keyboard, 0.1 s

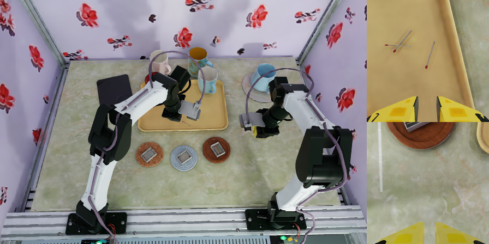R 271 850 452, -27 96 -3, -10 0 100, 9. L -17 882 549, 19 97 13, -27 18 -94, 17. Camera 955, 0 86 51, 100 0 0

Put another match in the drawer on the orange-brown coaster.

R> a1 x1 L> d8 f1 w5 e3 j1
